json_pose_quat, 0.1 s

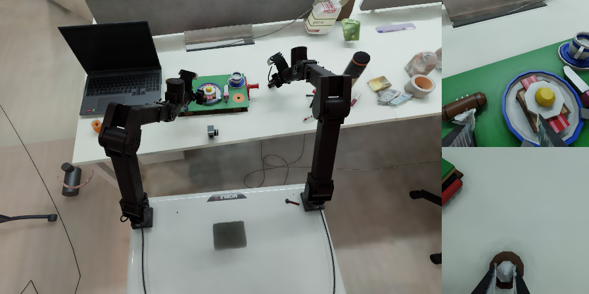R 555 -273 45, 54 32 -78, 51 -86 0, 16. L 502 91 89, 78 -38 -49, -43 -90 1, 61. Camera -198 31 886, 46 -3 -89, -10 -100 -2
{"right": {"position": [0.555, -0.273, 0.045], "rotation": [0.090, -0.910, -0.249, -0.320], "gripper": 0.016}, "left": {"position": [0.502, 0.091, 0.089], "rotation": [0.116, 0.842, -0.189, 0.492], "gripper": 0.061}}

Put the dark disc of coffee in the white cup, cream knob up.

{"right": {"position": [0.558, -0.251, 0.078], "rotation": [0.088, -0.906, -0.243, -0.335], "gripper": 0.000}, "left": {"position": [0.500, 0.117, 0.099], "rotation": [0.099, 0.842, -0.143, 0.511], "gripper": 0.062}}
